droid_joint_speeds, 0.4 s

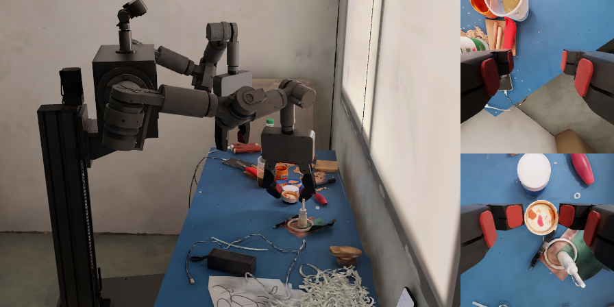R joints -14 104 49 -25 46 84 -36, 547 -9 56, 12 25 -96, 91 -42 0, 31. L joints -153 -79 142 -107 -69 126 -29, 385 286 170, 0 0 -100, -81 -59 0, 106. Camera 76 -1767 884, 13 93 -34, 99 -14 0

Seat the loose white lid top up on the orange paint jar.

[0.06, -0.01, 0.01, -0.03, 0.03, 0.08, 0.02, 0.80, 0.00, 0.00, 0.00, 0.00, 0.00, 0.00, 0.00, 0.00]
